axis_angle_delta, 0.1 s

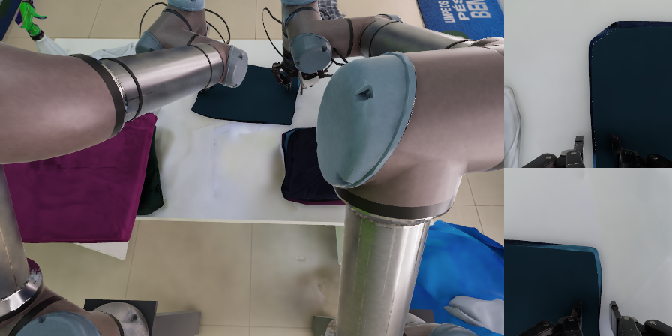R 663 -104 25, -2 -8 -100, -18 -98 8, 32. L 663 183 22, 2 9 -100, -18 -98 -9, 31. Camera 76 -3 749, 41 3 -91, 3 -100 -2

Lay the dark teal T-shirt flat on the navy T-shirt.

right position: 0.0 0.0 0.0; gripper: 3.2
left position: 0.0 0.0 0.0; gripper: 3.1
